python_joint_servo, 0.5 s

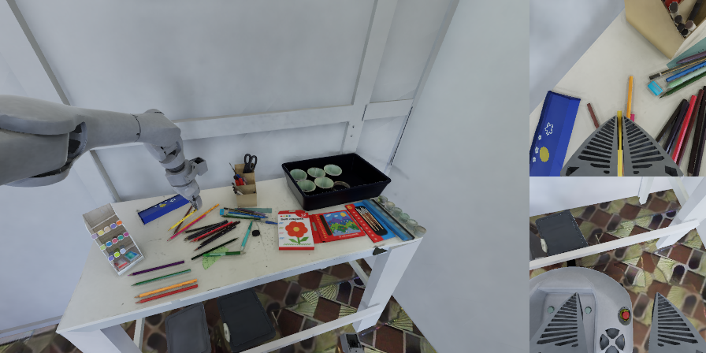R joints -82 1 -1 -102 0 -54 0, 242 -213 -279, 26 2 -96, 1 -100 -2, 119. L joints -41 33 118 -56 -78 52 -20, 677 290 49, 24 -3 -97, -58 -80 -12, 5. Base. Camera 54 23 647, 81 0 -59, -1 -100 -1
right.servo_j([-1.432, 0.010, -0.017, -1.779, 0.001, -0.950, 0.000])
right.gripper.move(0.119)
left.servo_j([-0.721, 0.569, 2.061, -0.974, -1.369, 0.904, -0.351])
left.gripper.move(0.005)
base.move(0.000, 0.000, 0.000)

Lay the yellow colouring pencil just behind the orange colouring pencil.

left.servo_j([-0.732, 0.579, 2.046, -1.001, -1.396, 0.935, -0.315])
left.gripper.move(0.000)
